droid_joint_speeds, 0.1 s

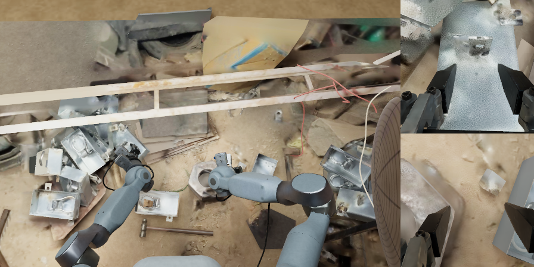R joints 2 62 -85 78 119 -12 56, 511 -199 102, 37 -23 -90, 5 -96 27, 61. L joints 38 -70 16 -56 -84 -14 -42, 631 269 86, 68 30 -67, 64 -68 35, 45. Camera 79 -25 1546, 39 -3 -92, -2 -100 2

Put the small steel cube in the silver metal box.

[-0.11, 0.01, 0.08, -0.22, -0.02, 0.30, 0.06, 0.39, 0.00, 0.00, 0.00, 0.00, 0.00, 0.00, 0.00, 0.54]
